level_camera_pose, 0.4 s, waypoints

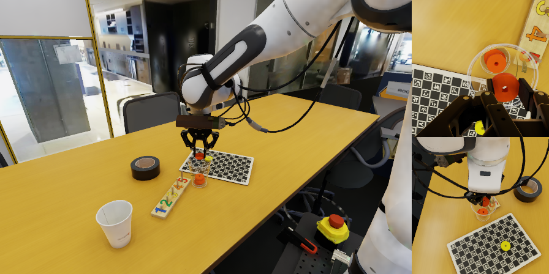R -13 392 672, 1 100 0, -99 1 10, 35. Camera 527, 1 43 90, 100 -2 0
R497598418501600500401501510035

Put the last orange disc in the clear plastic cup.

R497605418500600500401500510020
